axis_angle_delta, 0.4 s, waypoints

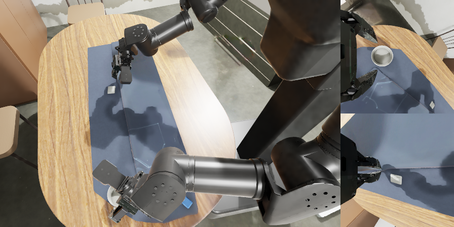R 533 -382 27, 32 -32 -89, 95 10 31, 9. L 514 224 57, 34 -27 -90, -64 -77 -1, 95. Camera 390 397 749, -10 -57 -82, -99 17 1

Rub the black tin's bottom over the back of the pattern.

right position: 0.0 0.0 -0.1; gripper: 0.0
left position: -0.2 0.2 -0.4; rotation: -0.50 0.43 0.75 0.6
